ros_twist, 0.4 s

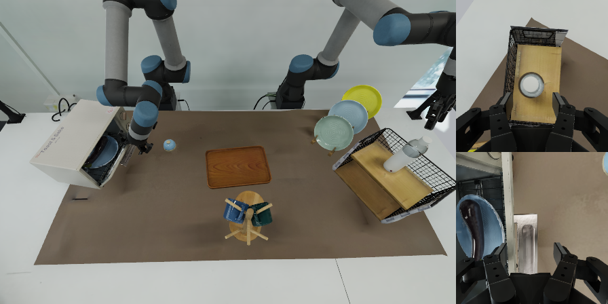R 503 -430 145, -10 -49 -87, 18 85 -50, 60. L 611 636 420, 29 18 -94, 51 -86 -1, 52. Camera 1036 -45 901, -56 3 -83, 4 100 2

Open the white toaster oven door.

right_twist: {linear: {x: 0.007, y: 0.036, z: -0.043}, angular: {x: 0.00, y: 0.00, z: 0.00}}
right_gripper: {position: 0.060}
left_twist: {linear: {x: 0.000, y: 0.000, z: 0.000}, angular: {x: 0.00, y: 0.00, z: 0.00}}
left_gripper: {position: 0.052}
